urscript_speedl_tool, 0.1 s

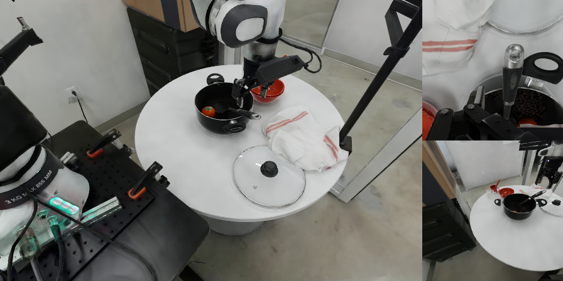R 117 449 548, 0 100 1, -87 1 -49, 88. Camera 650, -3 76 65, 100 4 0

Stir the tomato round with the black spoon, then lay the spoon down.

speedl(in_tool([0.001, -0.001, 0.030, 0.01, -0.03, 0.03]), a=5)
rq_move(0)
